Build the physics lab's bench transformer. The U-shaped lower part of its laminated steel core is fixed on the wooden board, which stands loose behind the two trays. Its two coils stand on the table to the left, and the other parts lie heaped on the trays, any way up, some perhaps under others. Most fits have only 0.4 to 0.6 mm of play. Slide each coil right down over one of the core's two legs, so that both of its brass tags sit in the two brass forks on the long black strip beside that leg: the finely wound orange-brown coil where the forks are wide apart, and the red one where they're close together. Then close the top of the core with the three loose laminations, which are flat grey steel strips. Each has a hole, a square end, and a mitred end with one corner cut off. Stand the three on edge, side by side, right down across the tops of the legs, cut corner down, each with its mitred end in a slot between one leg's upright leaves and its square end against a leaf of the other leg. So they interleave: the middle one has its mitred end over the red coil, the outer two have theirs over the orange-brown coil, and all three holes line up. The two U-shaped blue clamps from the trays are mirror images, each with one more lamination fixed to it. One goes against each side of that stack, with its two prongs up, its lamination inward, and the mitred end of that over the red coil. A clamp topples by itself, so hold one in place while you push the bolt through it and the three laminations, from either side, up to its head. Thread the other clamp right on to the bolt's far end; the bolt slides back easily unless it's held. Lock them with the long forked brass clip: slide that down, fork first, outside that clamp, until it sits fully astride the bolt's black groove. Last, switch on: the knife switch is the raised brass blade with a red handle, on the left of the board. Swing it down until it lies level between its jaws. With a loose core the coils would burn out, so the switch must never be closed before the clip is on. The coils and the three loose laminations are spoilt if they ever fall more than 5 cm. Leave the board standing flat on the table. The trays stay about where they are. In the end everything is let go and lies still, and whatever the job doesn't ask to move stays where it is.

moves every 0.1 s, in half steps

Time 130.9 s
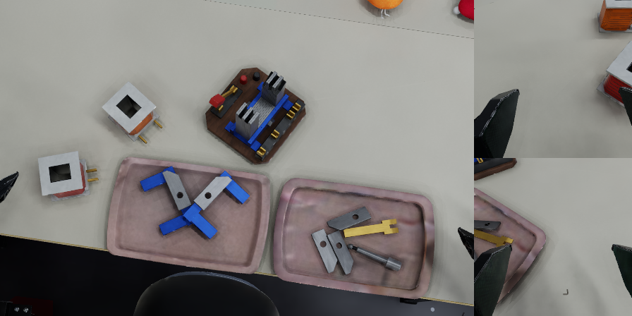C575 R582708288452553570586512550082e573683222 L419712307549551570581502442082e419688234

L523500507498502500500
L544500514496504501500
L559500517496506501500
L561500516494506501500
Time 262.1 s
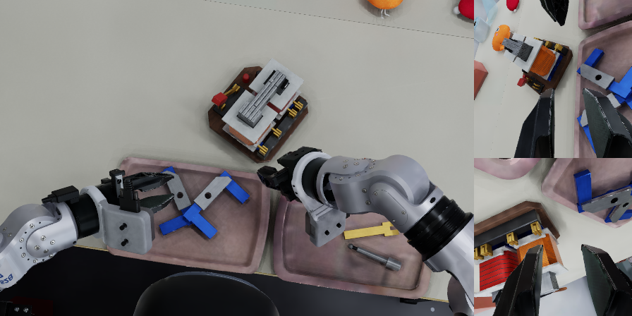C575 R512711303452582531420474446031e565665260 L481701293579548539500563422023e414667245

R492516483506486487500 L496498488519512508500
R489518479508484487500 L496502497509504505500
R487520476508482485500 L494502501
R487520476508482485500 L494506501
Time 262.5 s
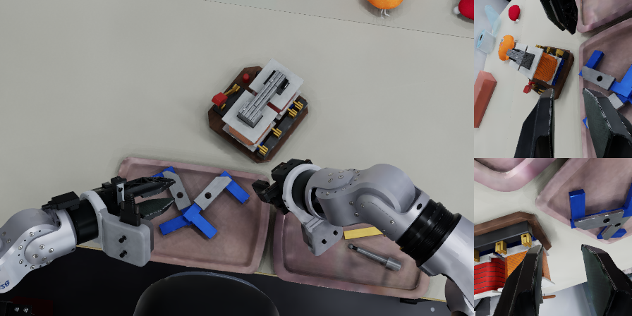C575 R510713299456585530424482438031e564666261 L482700292580546539496568427023e414666244

R489520477508482487500 L494508501
R491518481506484487500 L492508503
R492514485505486489500 L494508503
R492512485505488491500 L494506501
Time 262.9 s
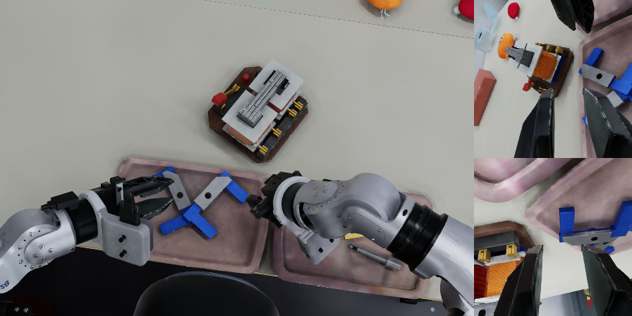C575 R508716296459587528429488431031e564667262 L481700292579547539496568427023e414666244

R494510489505490491500 L498504500
R493510489505490491500
R492512487505490491500
R495508491505490493500
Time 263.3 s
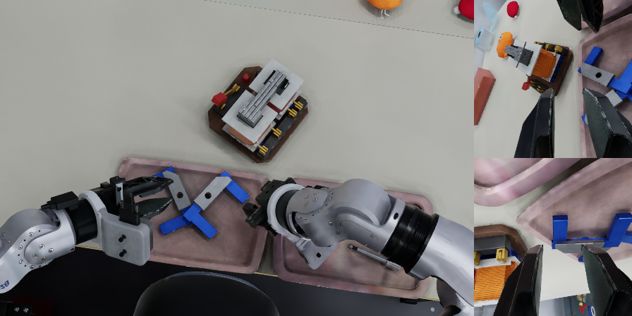C575 R507717294461588528432492427031e563667263 L481700292579547539496568427023e414666244

R497506494503494496500
R500504498
hold
hold
hold
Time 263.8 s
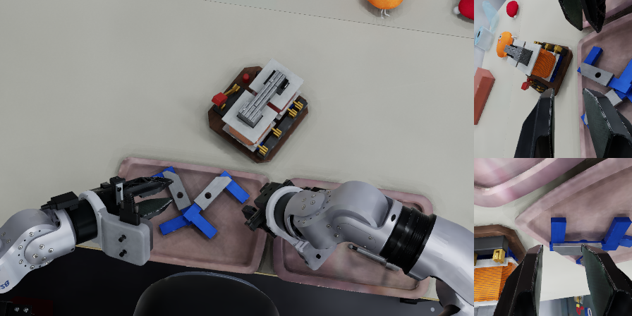C575 R507718293461588528433494426031e563667263 L481701292579548539496567426023e414666244

R491524507502500498500
R482544514499502496500
R486540516
R496532519
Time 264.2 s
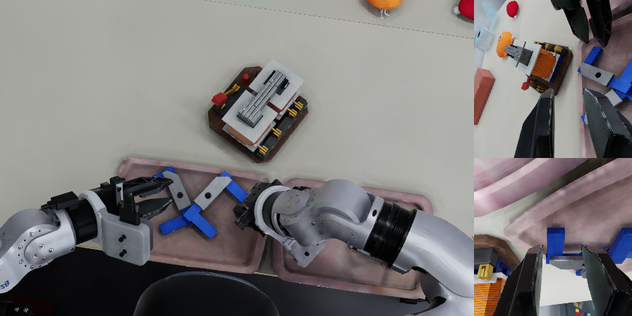C575 R504724295463589528433495426031e559671265 L481701292579548539496568426023e414666244

R496530515
R491524511
R495518509
R499508506
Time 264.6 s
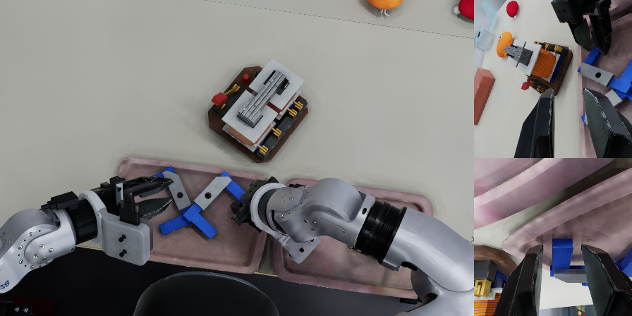C575 R503727296463589528433496426031e558673266 L481701292579548539496568426023e414666244

R499504504
R500502502500500500469
R500502500500500500469
R500500500500500500484
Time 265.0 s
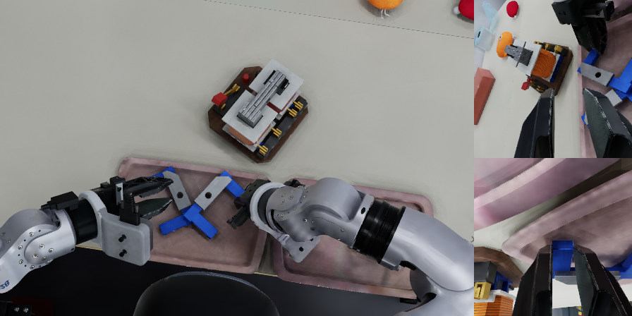C575 R503728297464589528433496426016e558673266 L481701292579548539496568426023e414666244

R500500500500500500485
R500500500500500500485
hold
R500488500
R500474500
R498462500
R494456501
R494470501
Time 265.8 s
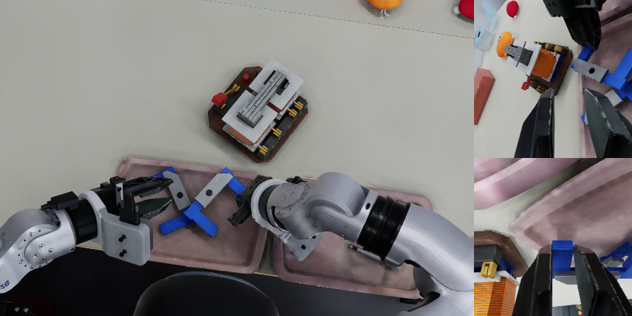C575 R504724297464589528433497426016e558671267 L481701292579548539496568426023e414666244

R496484499
R496490501
R496490502
R496492502
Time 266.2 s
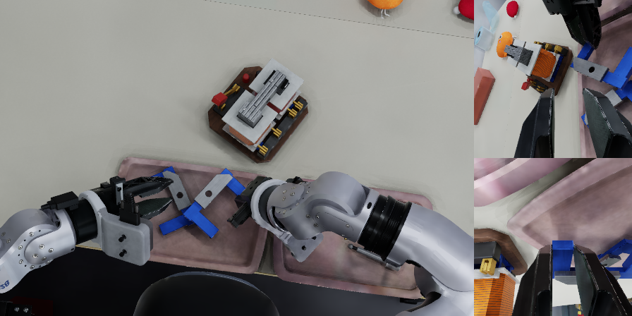C575 R503723296464589528433496426016e558670267 L481701292579548539496568426023e414666244

R497492504
R498494502
R498496502
hold
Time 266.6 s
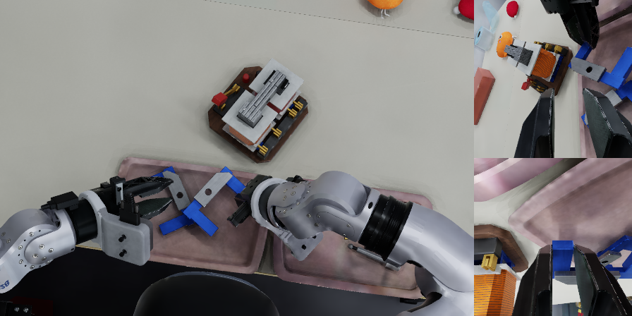C575 R503722297464589528433496426016e558670267 L481701292579548539496568426023e414666243

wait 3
R512500502502508500490 L482486498512502500500
R525502507502514500490 L463470497522504501500
R520500499492518501490 L452442504538506501500
R507500493484520504490 L451420512548508500500
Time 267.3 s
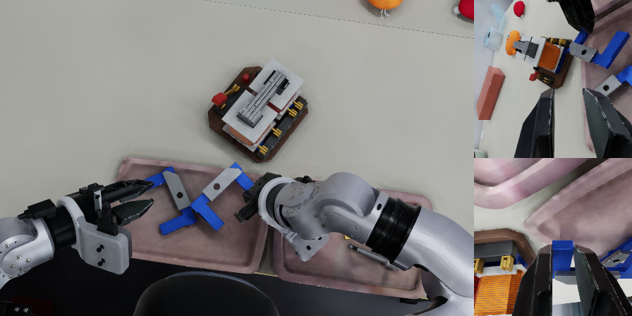C575 R506721297466589530427495432016e559669266 L474697292579543544495575434023e413666236

R501500492484516504490 L463440509537506503500
R493496493480518505490 L475470509532506512500
R485492492477520507490 L481490511531506520500
R475490491469524510490 L487528508530508526500
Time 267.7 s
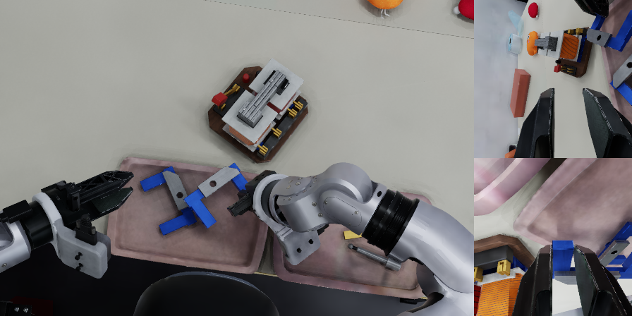C575 R504720296466591524420485441016e558669267 L469692293577540549486586451023e413669232

R471492492465524509490 L495558505528510531500
R463490497463524509490 L498574498520510528500
R464490499465522509490 L497572494515510524500
R478494499474514505490 L497548494508506515500
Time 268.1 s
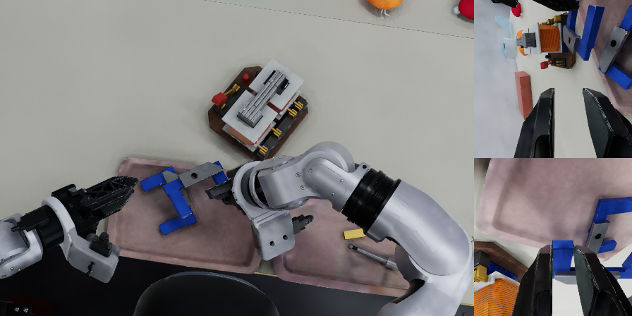C575 R497717296463592511415471456016e552667271 L469702294573546550469588465023e413671234

R480494501478512505490 L499526494503502506500
R476494503478510505490 L499508496
R472494506479510507490
R482496504484510504490
